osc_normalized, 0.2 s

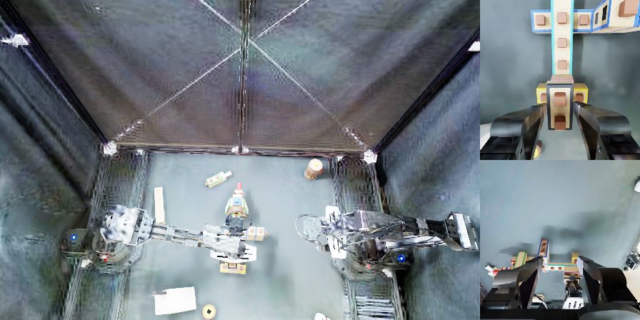R -2 -258 268, -1 32 -95, -100 -1 0, 47. L -50 16 108, 1 2 -100, -3 -100 -2, 30. Camera -220 6 1246, 44 0 -90, 3 -100 2

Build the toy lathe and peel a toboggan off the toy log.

[-0.002, -0.002, 0.000, 0.000, 0.000, 0.000, -0.57, -0.008, -0.034, -0.002, -0.043, 0.003, -0.001, 1.00]
